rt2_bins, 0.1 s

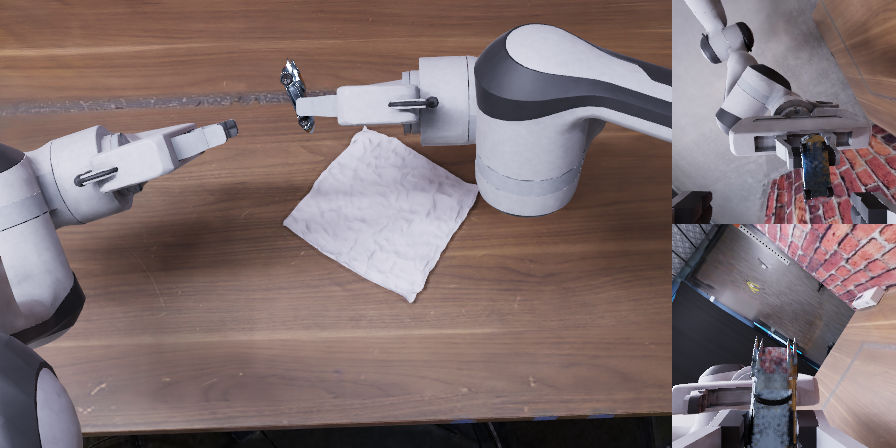R 554 46 305, 7 99 -10, 54 -12 -83, 26. L 519 135 318, 21 -96 17, 56 -2 -82, 78. Camera 81 42 1048, 42 -2 -91, -5 -100 0

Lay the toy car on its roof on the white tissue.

0 127 127 129 130 128 128 186 129 126 128 128 129 129 0
